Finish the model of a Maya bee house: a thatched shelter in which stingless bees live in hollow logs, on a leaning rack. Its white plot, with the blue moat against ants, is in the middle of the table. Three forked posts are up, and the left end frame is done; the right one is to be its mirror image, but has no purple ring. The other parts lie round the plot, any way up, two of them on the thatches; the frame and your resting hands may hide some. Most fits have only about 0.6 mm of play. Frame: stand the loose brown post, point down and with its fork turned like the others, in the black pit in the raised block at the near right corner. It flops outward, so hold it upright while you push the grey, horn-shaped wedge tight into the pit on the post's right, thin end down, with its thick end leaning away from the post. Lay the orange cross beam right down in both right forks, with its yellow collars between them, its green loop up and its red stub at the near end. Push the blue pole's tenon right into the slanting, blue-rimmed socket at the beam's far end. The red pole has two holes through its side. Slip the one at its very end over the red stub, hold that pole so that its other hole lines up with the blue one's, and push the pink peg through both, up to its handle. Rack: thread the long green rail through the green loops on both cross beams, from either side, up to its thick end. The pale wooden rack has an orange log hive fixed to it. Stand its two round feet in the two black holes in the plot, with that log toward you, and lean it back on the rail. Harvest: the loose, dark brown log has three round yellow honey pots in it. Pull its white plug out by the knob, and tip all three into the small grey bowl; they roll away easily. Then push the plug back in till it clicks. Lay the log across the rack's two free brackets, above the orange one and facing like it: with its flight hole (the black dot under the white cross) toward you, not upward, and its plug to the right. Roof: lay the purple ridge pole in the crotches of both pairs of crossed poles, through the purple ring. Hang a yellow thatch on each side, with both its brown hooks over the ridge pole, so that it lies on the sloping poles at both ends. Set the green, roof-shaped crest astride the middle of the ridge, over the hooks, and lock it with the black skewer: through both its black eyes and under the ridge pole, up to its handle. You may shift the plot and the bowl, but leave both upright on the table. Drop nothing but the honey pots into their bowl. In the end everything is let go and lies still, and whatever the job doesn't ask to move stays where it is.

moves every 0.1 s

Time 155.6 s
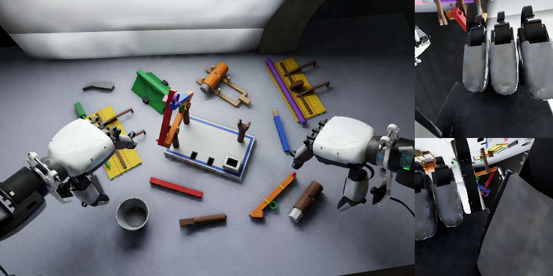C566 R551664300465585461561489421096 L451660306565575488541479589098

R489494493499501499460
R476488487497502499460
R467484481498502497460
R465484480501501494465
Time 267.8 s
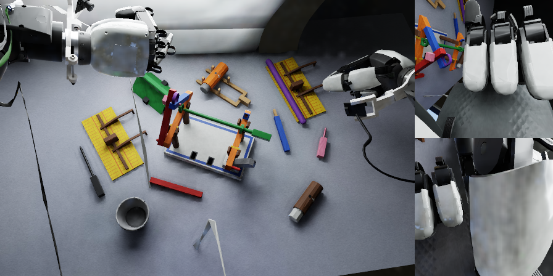C566 R556646348410533527458439433026 L465622359513583554598499479090

R476495513512487491500
R469495514511487491500
R464496514510486491500
R461500513509487489500
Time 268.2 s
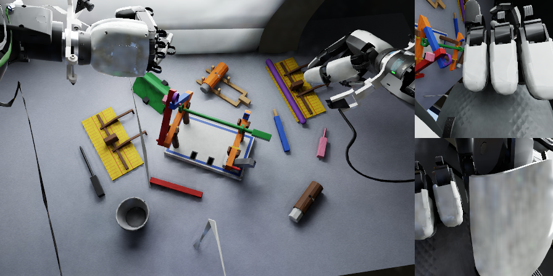C566 R546644353411543516464456418026 L465622359513583554598499479090

R459505512508488488500
R460513508506490486500
R461520506505491484500
R468528500504494483500
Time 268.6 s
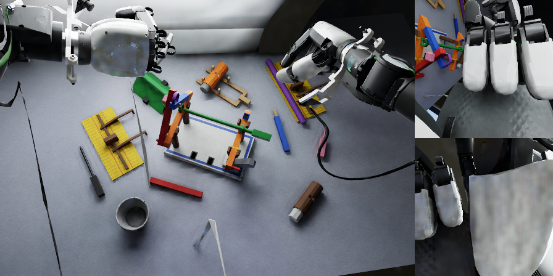C566 R534649357420559511468472410026 L465622359513583554598499479090

R472533496503496483500
R481527495502497487500
R485530493503499488500
R486530493506499488500
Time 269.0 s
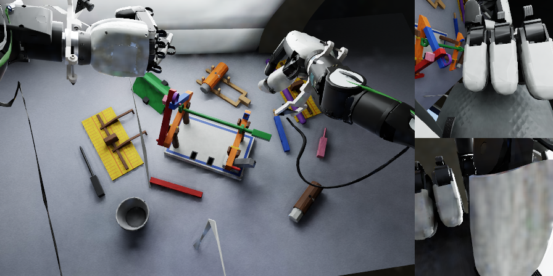C566 R527658357431571514466485407026 L465622359513583554598499479090

R490528492505499489500
R490524492504499492500
R489520493505499495500
R491518494505499496500
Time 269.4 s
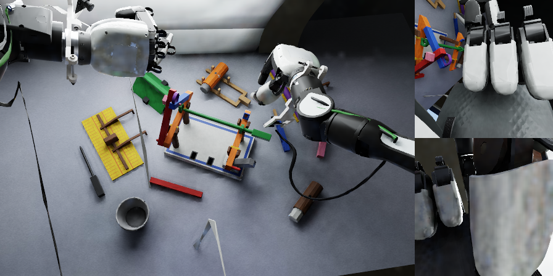C566 R524666355438576520465496406026 L465622359513583554598499479090

R494516494503499496500
R496512496502500497500
R497509498
R498509500
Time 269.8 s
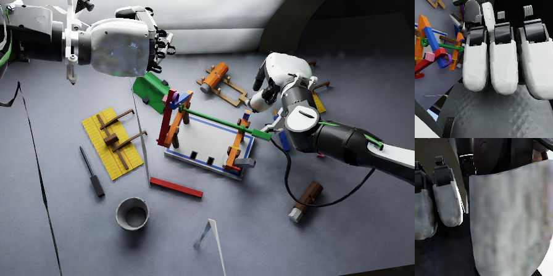C566 R521670353439577521466499406026 L465622359513583554598499479090

R499509501
R500509502
R500508501
R500506500
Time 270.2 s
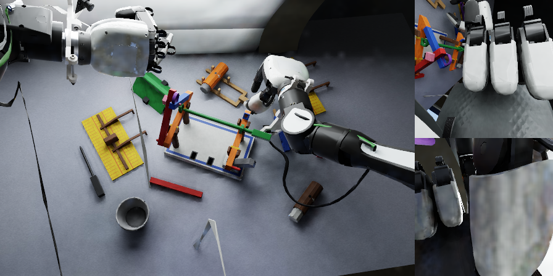C566 R521672354440577521466499406026 L465622359513583554598499479090

R501503500
R502502500
R502501501
R502501501
R502501500
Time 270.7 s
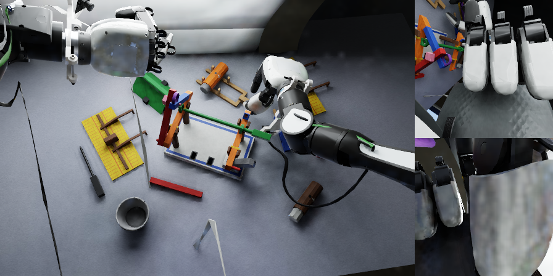C566 R521673354440577521466499406026 L465622359513583554598499479090

R502501500
hold
hold
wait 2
R498506501
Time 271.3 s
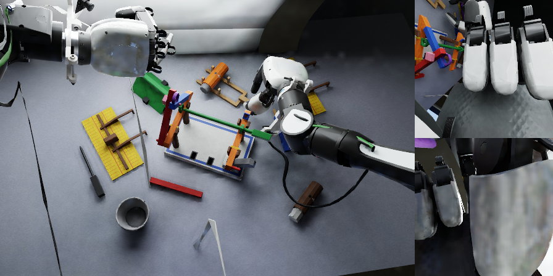C566 R521673354440577522466499406026 L465622359513583554598499479090

R495512501
R493516500
R491517500
R492513500
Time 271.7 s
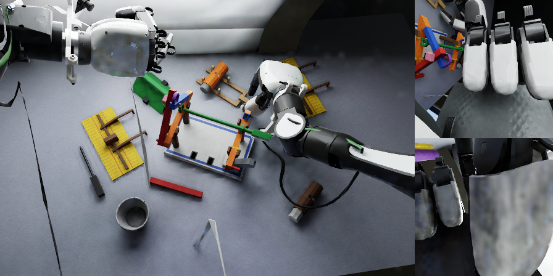C566 R519678355440577522465500406026 L465622359513583554598499479090

R495509499
R496508497500500500471
R496509494499500500471
R496511492499499500485
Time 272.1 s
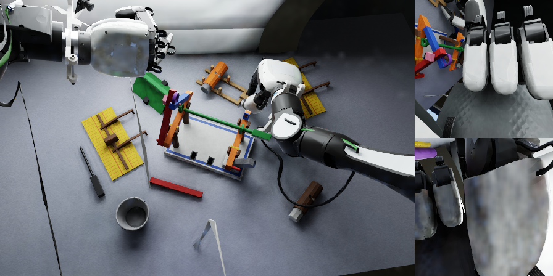C566 R519677356441577524465503406009 L465622359513583554598499479090

R496512490
R496514489
R496515488497499501500
R496516488496499501497
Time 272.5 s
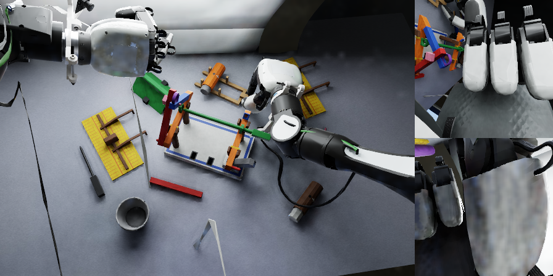C566 R519677356441577526465504406007 L465622359513583554598499479090

R496515488496499501497
R497506493496499501498
R498496497497499501498
R498488497497499501499
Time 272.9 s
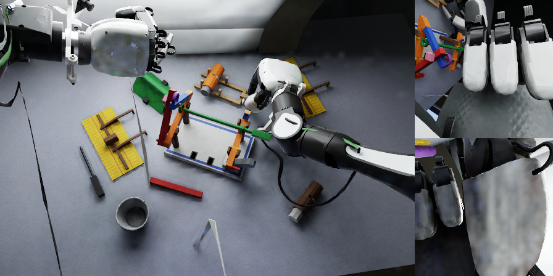C566 R519676356441577524465502406005 L465622359513583554598499479090

R499481498
R498485499
R498492500
R499497500
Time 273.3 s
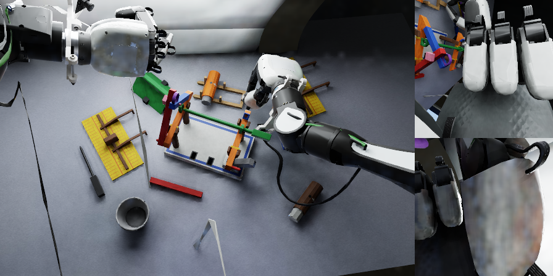C566 R518673355440577522466501406000 L465622359513583554598499479090

R500500500
hold
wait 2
R499500500500500500532
R500500500500500500532
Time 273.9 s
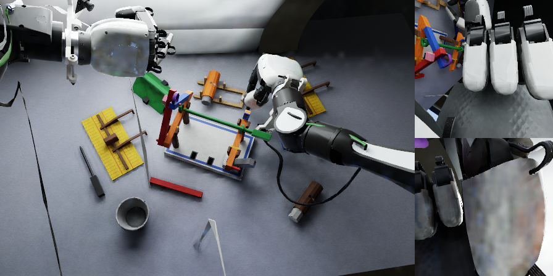C566 R518673355440577522466500406008 L465622359513583554598499479090

R500500500500500500526
R500500500500500500516
R500500500500500500510
R500500500500500500507
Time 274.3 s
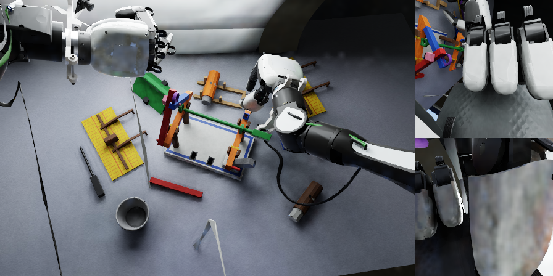C566 R518672355440577522466500406025 L465622359513583554598499479090

R500500500500500500505
R500500500500500500505
hold
R502493501
R504487503499500502500
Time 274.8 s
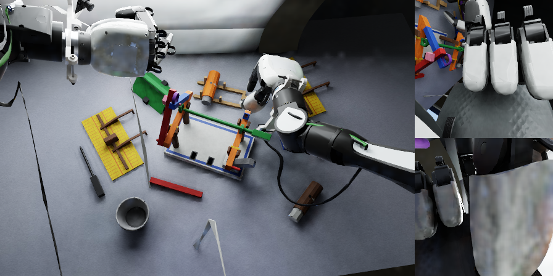C566 R519672355440577521466499406026 L465622359513583554598499479090

R510486507499500504500
R515487511500500504500
R515492509
R515494508499501502500
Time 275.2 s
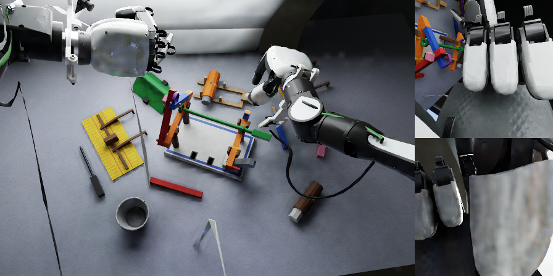C566 R522668357437575520467497406026 L465622359513583554598499479090

R512495507
R510495506500501502500
R509495506500501502500
R508496505
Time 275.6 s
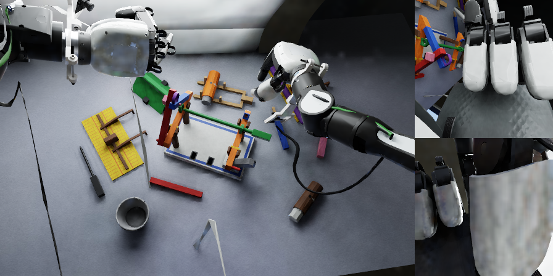C566 R525667359435573519467495406026 L465622359513583554598499479090

R508496505499500502500
R508495505
R506497504
R504498502
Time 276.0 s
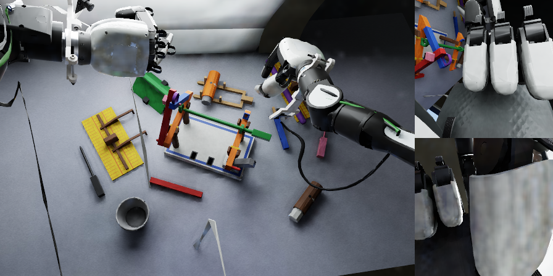C566 R527666361433572519467493406026 L465622359513583554598499479090

hold
hold
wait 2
R495502495500497494500
R490505490499495488500
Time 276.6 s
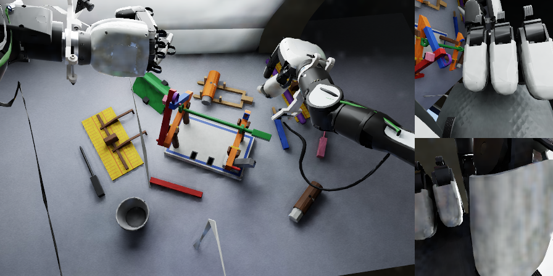C566 R528667360439577518468496405026 L465622359513583554598499479090

R485505488499495488500
R482505487499494489500
R485508490499495491500
R490509494499498494500
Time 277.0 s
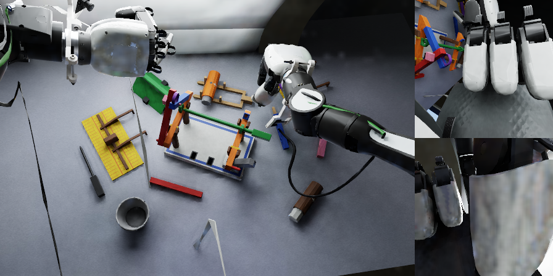C566 R524669356450586513474500403026 L465622359513583554598499479090

R495510496499499496500
R497508497500499497500
R498507499
R498508499
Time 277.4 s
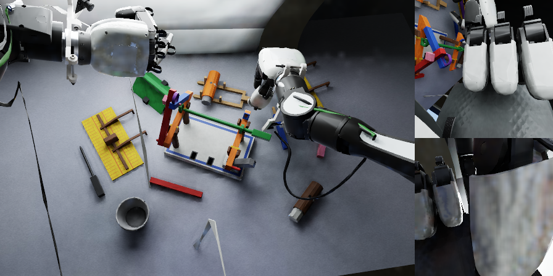C566 R523671355452587513475500403026 L465622359513583554598499479091

R496509499
R496508499
R497505499
R499503500
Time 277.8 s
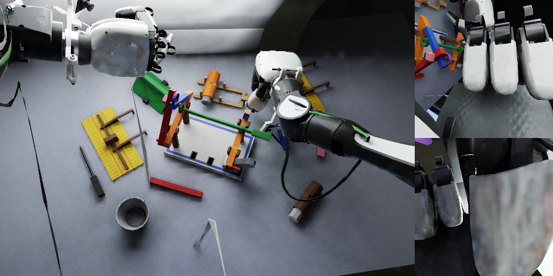C566 R522673355452587513475500403026 L465622359513583554598499479091

hold
hold
hold
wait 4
R499506500
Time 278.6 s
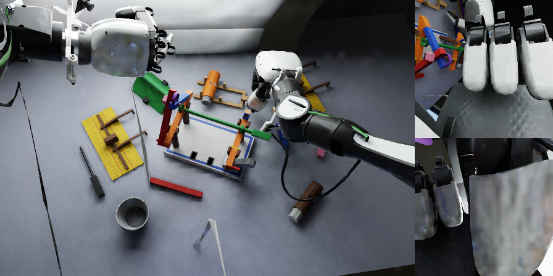C566 R522673356453587513475501403026 L465622359513583554598499479091

R497512501499500501500
R496516500
R495517500
R495512500
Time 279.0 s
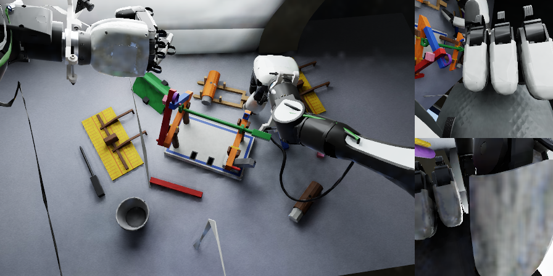C566 R521679356452587512474500403026 L465622359513583554598499479091

R496508499
R497505498500500500471
R497505496500500500471
R497506494499499500485
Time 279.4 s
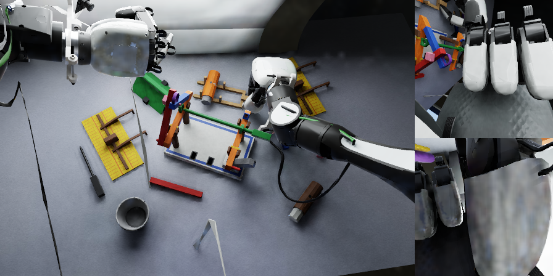C566 R520679356452587513474500403011 L465622359513583554598499479091

R499507494499499500494
R500507494499500499494
R500508493499500499494
R500508493
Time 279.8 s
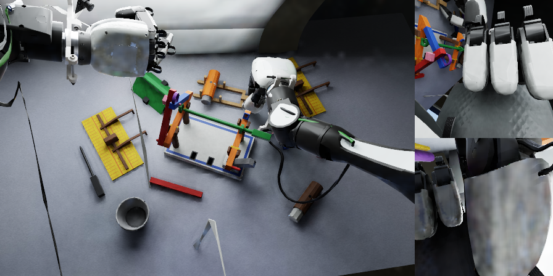C566 R520679356452586515473502404011 L465622359513583554598499479091

R500508494
R500499498
R501490503
R501481503
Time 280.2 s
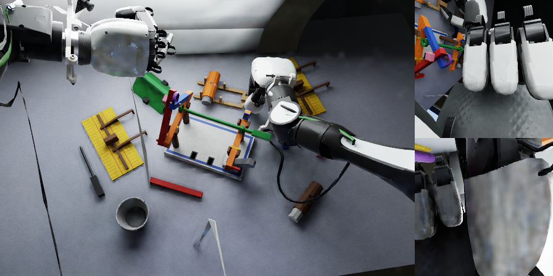C566 R520679355453588512475499403011 L465622359513583554598499479091

R501474504
R500480504
R501487505
R502494503
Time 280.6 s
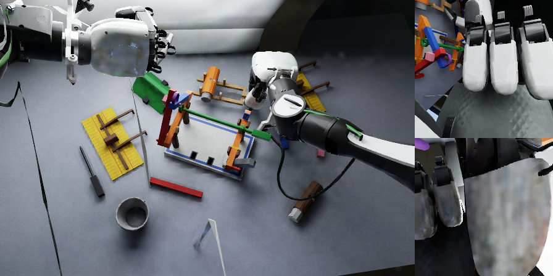C566 R520674356453588511475499403011 L465622359513583554598499479091

R500496502
R500496502
R500496502
R500496502
R500497502
hold
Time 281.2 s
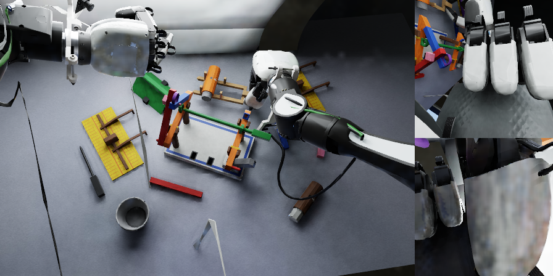C566 R520674356453587512475499403011 L465622359513583554598499479091

hold
hold
R504486502503497496494
R507473504505494492494
R510458506508492489494
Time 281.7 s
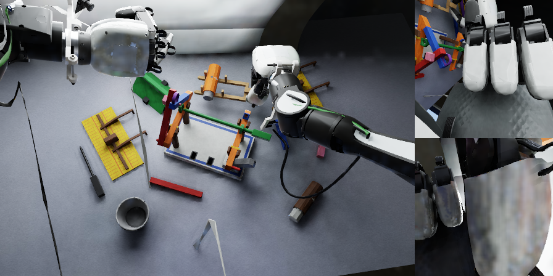C566 R522668356459590513481505402011 L465622359513583554598499479091

R512449506510491488494
R511443502511491488494
R510441499511492488494
R507440493511493488494
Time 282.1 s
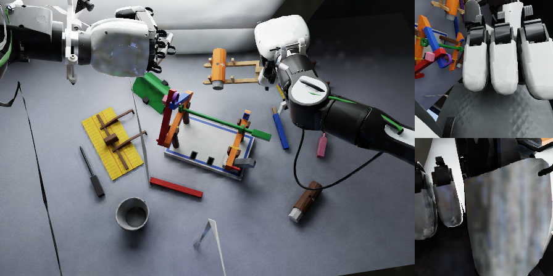C566 R526647357475594522496521402011 L465622359513583554598499479091

R504440488511493489494
R498444479510493490494
R494448472509492491494
R490456466506490490494
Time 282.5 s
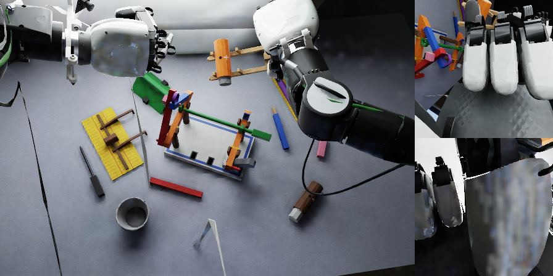C566 R526627349488594532511533406011 L465622359513583554598499479091

R487463462504489488494
R486473464503488487494
R484480466502487487494
R484487470501486487494
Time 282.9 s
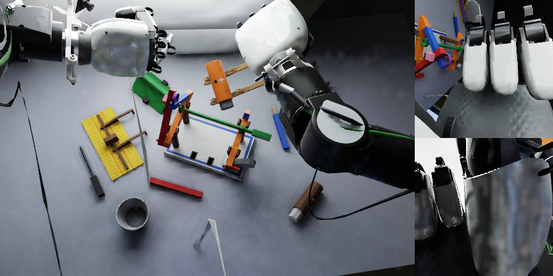C566 R522618336502594534533532411011 L465622359513583554598499479091

R484491473501486487494
R484494476501486487494
R483496477501485487494
R482497480502485488494
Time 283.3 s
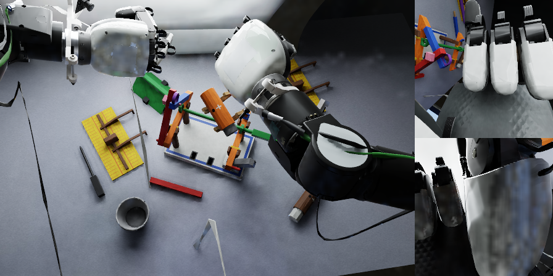C566 R517615327514592537554524420011 L465622359513583554598499479091

R482497481502485488494
R483498483502485487494
R482498484503485488494
R481501485503484488494
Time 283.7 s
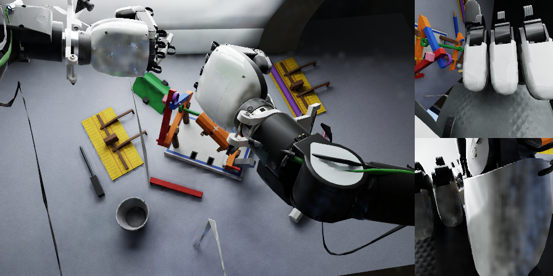C566 R512615322522587544573515433011 L465622359513583554598499479091

R480504485503484487494
R479505486503484488494
R477504487504484489494
R475508490504484490494
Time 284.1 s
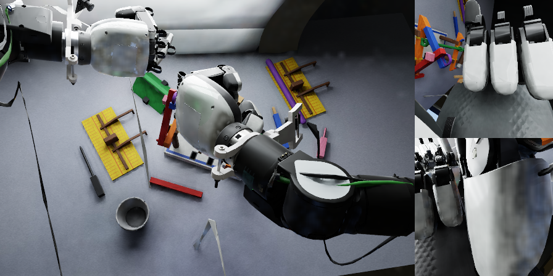C566 R505615317526580555587506451011 L465622359513583554598499479091

R474511494504484490494
R474520501503486493494
R475528507502489496494
R482525508502493497494
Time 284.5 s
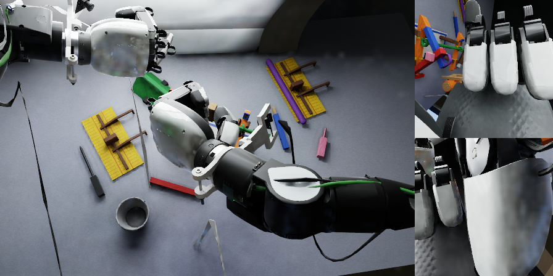C566 R496622318522575563594500467011 L465622359513583554598499479091

R490529509499497499494
R494534512497499501494
R496534515
R498523509
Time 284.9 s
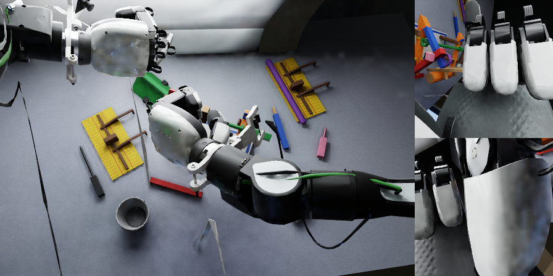C566 R494633322521576561594501467011 L465622359513583554598499479091

R500520507499500499494
R501518506498500501494
R501518507
R503516507
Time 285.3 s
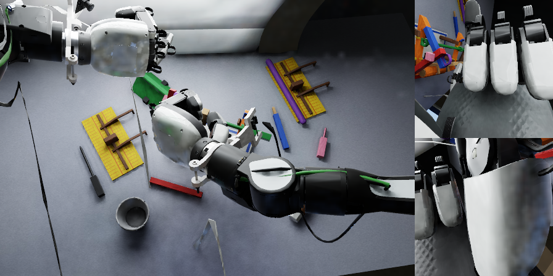C566 R494639325520578560594501467011 L465622359513583554598499479091

R503514506499500499494
R501509503
R500507502
R499506502
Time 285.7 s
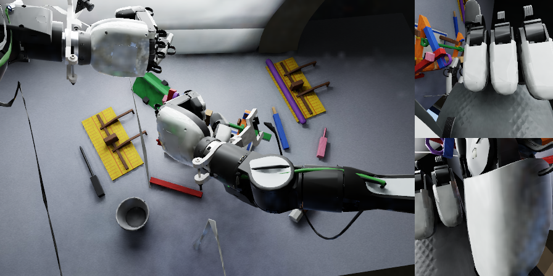C566 R495642326520578559594500467011 L465622359513583554598499479091

R500507503
R501508503
R501509503
R501506502
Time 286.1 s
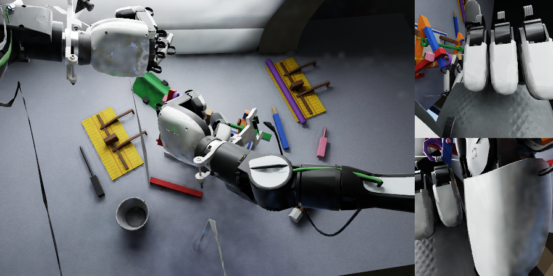C566 R495645327520578559594501467011 L465622359513583554598499479091

R500503501
hold
hold
hold
R499504501
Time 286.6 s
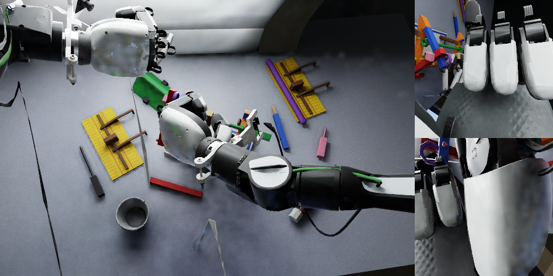C566 R496645327520578559594500467011 L465622359513583554598499479091

R499507501501501499494
R500509501
R500511500
R501507503498500500494
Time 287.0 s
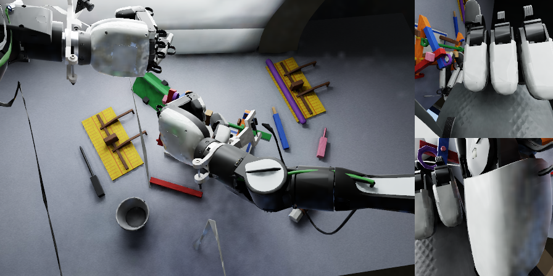C566 R495647328521578559594500466011 L465622359513583554598499479091

R502504506495501501494
R502500506496500502494
R503500508496501503494
R503502508495500503494
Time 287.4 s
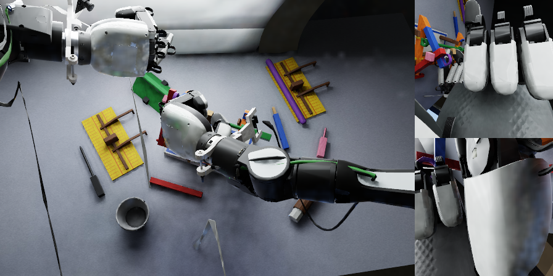C566 R496650329520582554594500466011 L465622359513583554598499479091

R502501507496500502494
R501500503
R501501501
hold
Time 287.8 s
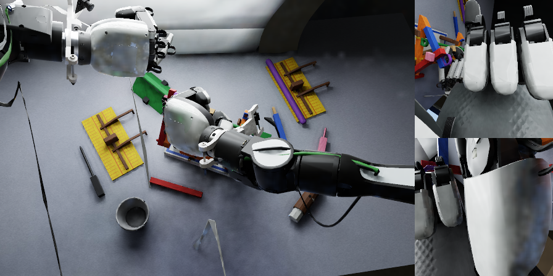C566 R496650331519584551594500466011 L465622359513583554598499479091

hold
hold
hold
R500500500500500500518
R500500500500500500518
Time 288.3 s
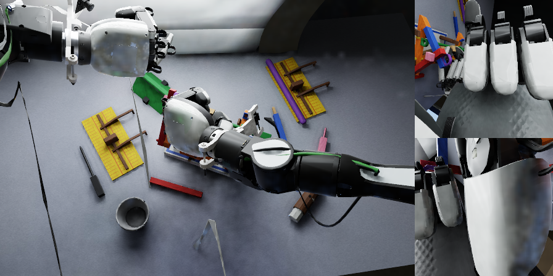C566 R496650331519584552594500466013 L465622359513583554598499479091

R500500500500500500513
R500500500500500500507
R500500500500500500506
R500500500500500500505
